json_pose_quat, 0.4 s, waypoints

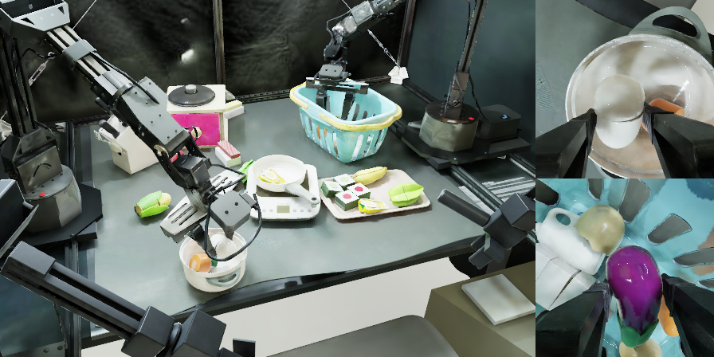R 112 -205 65, -31 20 -93, 61 79 -3, 33. L -238 172 64, -4 -28 -96, -45 86 -23, 31. Camera -880 302 635, 79 -27 -56, -32 -95 0
{"right": {"position": [0.112, -0.205, 0.065], "rotation": [0.185, -0.318, -0.929, -0.045], "gripper": 0.033}, "left": {"position": [-0.238, 0.172, 0.064], "rotation": [0.051, 0.226, -0.964, 0.133], "gripper": 0.031}}

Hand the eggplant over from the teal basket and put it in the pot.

{"right": {"position": [0.099, -0.189, 0.149], "rotation": [0.395, -0.309, -0.851, -0.152], "gripper": 0.014}, "left": {"position": [-0.164, 0.095, 0.153], "rotation": [0.034, 0.428, -0.892, 0.141], "gripper": 0.017}}
